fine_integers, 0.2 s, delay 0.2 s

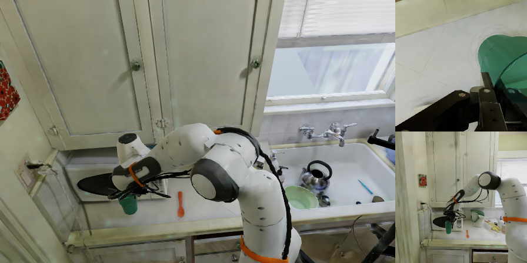R 594 151 167, 7 4 -100, 75 65 8, 5. Camera -132 365 1077, 62 -49 -61, -62 -78 0
59392,15071,16709,12893,28174,1051,520

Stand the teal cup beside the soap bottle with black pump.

59031,14996,17298,13143,28376,825,8
